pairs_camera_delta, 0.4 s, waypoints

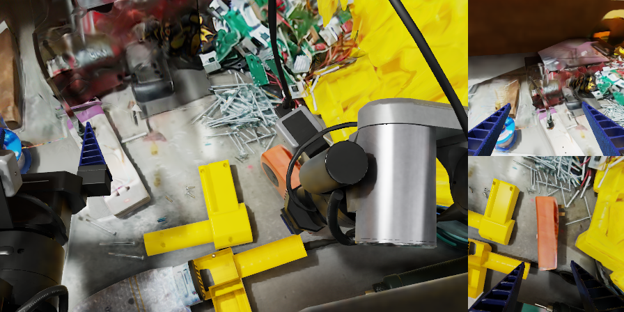R 108 55 768, -15 10 98, 84 -52 18, 67. L -228 -29 700, -5 -83 55, 100 -7 -2, 103. Camera 843, 0 -31 -95

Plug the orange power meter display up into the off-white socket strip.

R: position x=-7 y=+6 z=+56 rotation rx=+0.1 ry=+0.6 rz=+0.3 grip=-1
